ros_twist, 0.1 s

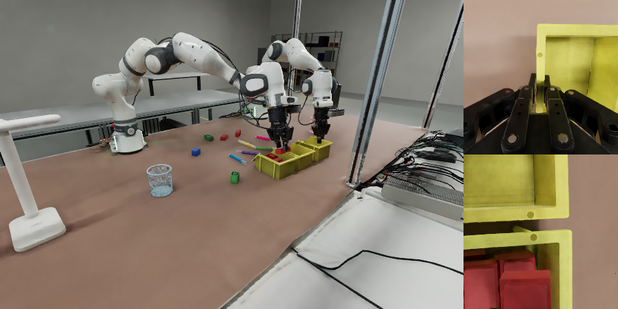R 722 -130 125, 28 -2 -96, 96 -7 28, 31. L 713 208 72, 14 -8 -99, -6 -100 7, 10. Camera 1295 -925 505, -69 61 -40, 66 75 0

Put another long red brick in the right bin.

right_twist: {linear: {x: -0.001, y: -0.004, z: -0.003}, angular: {x: 0.00, y: 0.00, z: 0.00}}
right_gripper: {position: 0.000}
left_twist: {linear: {x: 0.000, y: 0.000, z: 0.000}, angular: {x: 0.00, y: 0.00, z: 0.00}}
left_gripper: {position: 0.000}
